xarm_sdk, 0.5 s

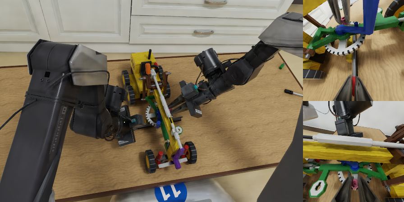R 335 -27 376, 3 71 -70, 99 9 13, 13. L 325 85 316, 33 -53 -78, -94 -8 -35, 6. Camera -39 181 992, 54 -20 -81, -19 -97 12
right.set_servo_cartesian([334.9, -27.1, 376.5, 169.5, -44.4, 102.6])
right.set_gripper_position(115)
left.set_servo_cartesian([324.7, 85.0, 316.1, -156.1, -31.4, -98.4])
left.set_gripper_position(55)

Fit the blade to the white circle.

right.set_servo_cartesian([333.4, -27.5, 376.8, 170.0, -44.4, 102.3])
right.set_gripper_position(0)
left.set_servo_cartesian([325.6, 71.1, 314.2, -156.3, -31.1, -98.1])
left.set_gripper_position(0)
